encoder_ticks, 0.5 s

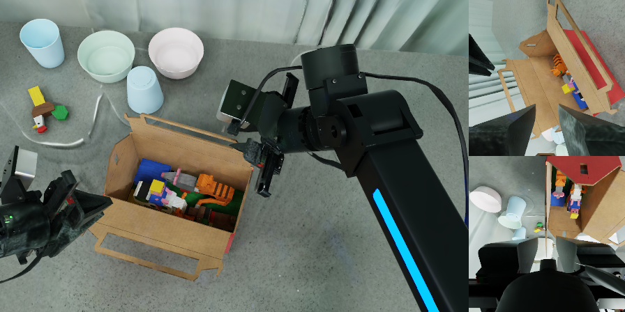R joints 14 112 107 -55 -30 -54, 448 -58 283, 27 58 -76, -95 30 -11, 25. L joints -1 80 61 -35 42 -46, 341 133 278, 40 -67 -62, -33 53 -78, 27. Camera 168 6 853, 40 -9 -91, -2 -100 8
2203,3325,3262,1427,1709,1437,25,2040,2960,2739,1650,2525,1528,27

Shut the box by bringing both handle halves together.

2203,3325,3262,1427,1709,1437,26,2161,2866,2390,1951,2751,1330,26
